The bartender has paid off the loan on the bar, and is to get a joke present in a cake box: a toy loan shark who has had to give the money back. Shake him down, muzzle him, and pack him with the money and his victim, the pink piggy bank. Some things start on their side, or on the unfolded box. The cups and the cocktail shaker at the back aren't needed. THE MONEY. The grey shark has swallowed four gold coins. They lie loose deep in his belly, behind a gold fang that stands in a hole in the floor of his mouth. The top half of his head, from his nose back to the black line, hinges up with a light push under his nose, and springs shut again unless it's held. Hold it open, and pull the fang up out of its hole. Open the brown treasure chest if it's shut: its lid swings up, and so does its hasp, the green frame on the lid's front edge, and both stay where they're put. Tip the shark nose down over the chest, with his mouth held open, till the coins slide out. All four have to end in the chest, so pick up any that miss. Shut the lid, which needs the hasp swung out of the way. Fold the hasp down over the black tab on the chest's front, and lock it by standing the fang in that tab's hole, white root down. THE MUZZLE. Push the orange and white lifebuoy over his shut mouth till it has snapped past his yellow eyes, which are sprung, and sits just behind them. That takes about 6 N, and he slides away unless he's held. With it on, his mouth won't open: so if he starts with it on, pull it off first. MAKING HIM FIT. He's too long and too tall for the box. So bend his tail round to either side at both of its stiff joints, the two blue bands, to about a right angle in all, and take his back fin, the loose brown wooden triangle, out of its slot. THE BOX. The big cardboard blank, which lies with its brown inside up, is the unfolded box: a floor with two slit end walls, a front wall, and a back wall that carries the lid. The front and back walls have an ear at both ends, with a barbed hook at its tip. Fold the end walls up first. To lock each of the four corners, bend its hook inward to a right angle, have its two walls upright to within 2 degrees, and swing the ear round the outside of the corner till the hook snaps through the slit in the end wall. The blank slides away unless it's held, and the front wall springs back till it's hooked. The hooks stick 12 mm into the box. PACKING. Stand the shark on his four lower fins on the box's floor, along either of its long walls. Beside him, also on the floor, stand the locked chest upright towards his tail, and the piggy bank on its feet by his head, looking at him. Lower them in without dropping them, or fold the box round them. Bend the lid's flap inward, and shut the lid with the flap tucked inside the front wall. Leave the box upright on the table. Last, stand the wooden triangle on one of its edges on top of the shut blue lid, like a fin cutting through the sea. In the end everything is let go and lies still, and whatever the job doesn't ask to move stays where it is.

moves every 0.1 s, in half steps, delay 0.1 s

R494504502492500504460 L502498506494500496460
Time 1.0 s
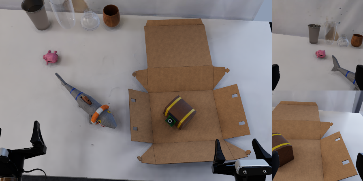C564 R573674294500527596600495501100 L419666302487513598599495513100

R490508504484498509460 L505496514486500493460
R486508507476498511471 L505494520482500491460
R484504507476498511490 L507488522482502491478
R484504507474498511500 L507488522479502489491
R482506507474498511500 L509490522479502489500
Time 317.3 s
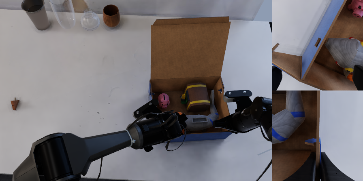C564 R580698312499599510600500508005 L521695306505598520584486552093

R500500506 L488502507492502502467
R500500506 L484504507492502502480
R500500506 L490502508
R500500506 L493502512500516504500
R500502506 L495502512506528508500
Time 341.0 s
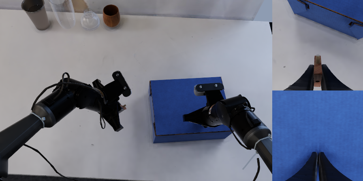C564 R556691317498597523600499509002 L489680320538590520544501410008

R499524484492500500500
R499524484492502498500
R501494484496502500500
R501464482500502500500
R503438482504500500500
R528436489508500500500
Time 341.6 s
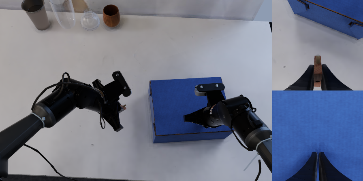C564 R556688315498597523600500509002 L489680320538590520544501410008

R554448496508502500500
R566464499506500500500
R572478501
R576484503504498502500
R580488502
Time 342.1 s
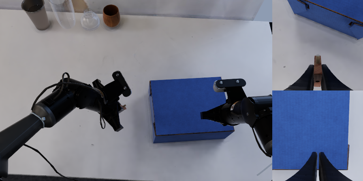C564 R568679315499596527600499507002 L489680320538590520544501410008

R582488502506498500500
R582488502506498500500
R576490503
R552492502
R542498502
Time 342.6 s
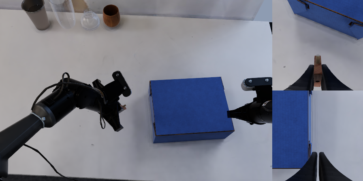C564 R587676317499595531600499507002 L489680320538590520544501410008

R538500500500498502500
R536500500
R530500501
R524500501
R520500501500500502500
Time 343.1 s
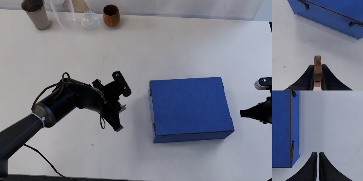C564 R594676317498595532600499508002 L489680320538590520544501410008

R516500501
R516502499
R514502499
R514502499
R508502500
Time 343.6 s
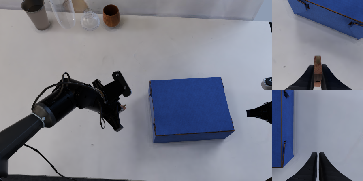C564 R598676317498594533600499508002 L489680320538590520544501410008

hold
hold
hold
hold
hold
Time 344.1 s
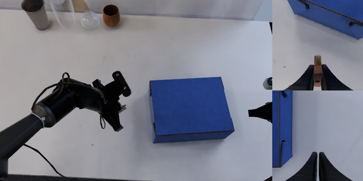C564 R598676317498595532600500508002 L489680320538590520544501410008

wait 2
L530500503
L560500507500502498500
L574498509
L580498508502502496500
L584498508
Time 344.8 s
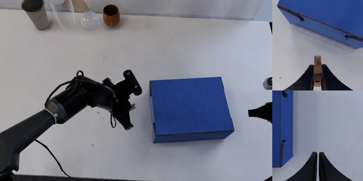C564 R598676317497595532600500508002 L498680322539590520543501410008

L580498508502500496500
L582498508502500496500
L582496508504500496500
L580496506502500496500
L580496506502502496500
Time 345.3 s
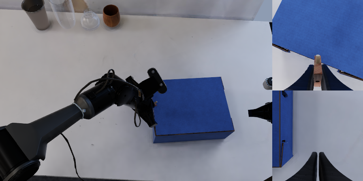C564 R598676317497595532600500508002 L515680324541589520542501409008

L582496508502502496500
L578498505
L578498503500502498500
L574500501
L566500501
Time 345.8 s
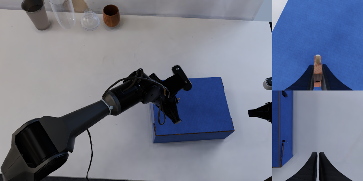C564 R598676317497595532600500508002 L533680327545587522541502409008

L546500498500500500500
L534508497
L528512497
L526514497
L522514497
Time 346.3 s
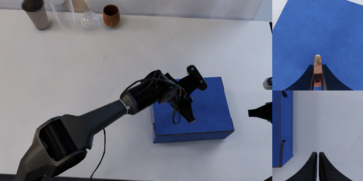C564 R598676317497595532600500508002 L543682328546586522541502409008

L512508495
L506508496
L502512494
L500514494
L500516494
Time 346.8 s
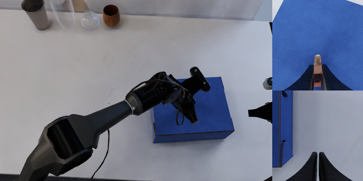C564 R598676317497595532600500508002 L545685328545586522541502409008

L500518494
L500512494
L500508494
L500504494
L502504494
